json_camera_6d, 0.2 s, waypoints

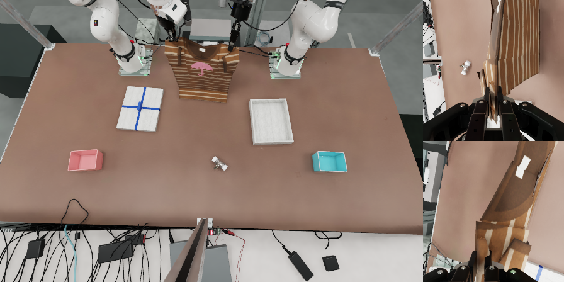R -167 -464 816, 3 7 100, 17 98 -8, 13. L 87 -426 824, -23 75 62, 13 -61 78, 13. Camera 1034, 0 -31 -95
{"right": {"position": [-0.167, -0.464, 0.816], "rotation": [0.984, -0.176, -0.014, 0.174, 0.982, -0.077], "gripper": 0.013}, "left": {"position": [0.087, -0.426, 0.824], "rotation": [-0.964, -0.261, -0.046, 0.128, -0.609, 0.783], "gripper": 0.013}}

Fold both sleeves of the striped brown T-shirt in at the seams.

{"right": {"position": [-0.160, -0.425, 0.774], "rotation": [0.986, -0.162, 0.033, 0.164, 0.978, -0.129], "gripper": 0.000}, "left": {"position": [0.081, -0.411, 0.764], "rotation": [-0.958, -0.274, -0.087, 0.105, -0.613, 0.783], "gripper": 0.000}}
